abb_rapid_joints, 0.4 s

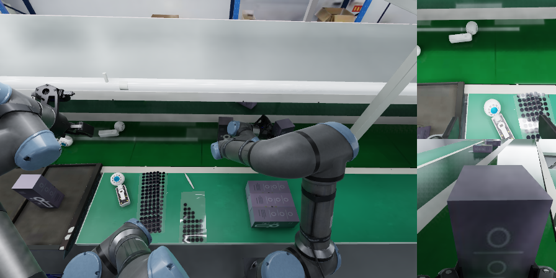R joints -70 -118 -107 -53 26 99, 651 -468 130, 25 -87 -43, -96 -28 1, 64. L joints -44 -53 -109 -85 71 41, 372 372 426, 49 3 -87, 3 -100 -2, 87. Camera -96 -56 932, 67 -3 -75, -1 -100 2
T_ROB_R: MoveAbsJ [-69.8,-117.8,-107.3,-53.4,25.6,98.7], vmax, fine, tool0;
T_ROB_R: g_MoveTo 63.6;
T_ROB_L: MoveAbsJ [-43.9,-53.0,-109.2,-85.4,71.1,40.5], vmax, fine, tool0;
T_ROB_L: g_MoveTo 87.0;

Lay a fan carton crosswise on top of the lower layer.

T_ROB_R: MoveAbsJ [-67.6,-105.0,-113.7,-64.0,26.0,103.8], vmax, fine, tool0;
T_ROB_R: g_MoveTo 22.9;
T_ROB_L: g_MoveTo 87.1;
